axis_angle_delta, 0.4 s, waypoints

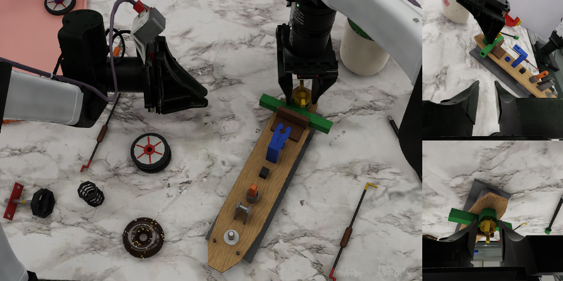R 368 -108 81, -2 -1 -100, 4 -100 1, 36. L 357 63 99, 8 -99 -10, -88 -12 45, 25. Camera 1 -1 697, 41 6 -91, 4 -100 -5

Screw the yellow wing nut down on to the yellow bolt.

right position: 0.4 0.0 0.6; rotation: 0.37 -0.62 -0.69 1.7; gripper: 3.6
left position: 0.0 0.0 0.0; gripper: 2.5
